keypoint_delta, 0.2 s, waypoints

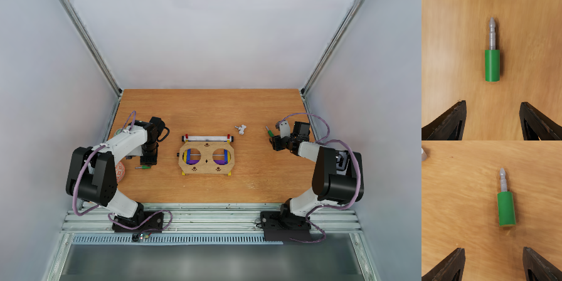R 326 810 484, -20 75 63, 96 2 29, 49. L -281 784 355, -26 97 -3, -12 0 99, 47. Camera 858, 0 86 51, 100 0 0

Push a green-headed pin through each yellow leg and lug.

R511496512497493504487491507 L499500500502501504502500495
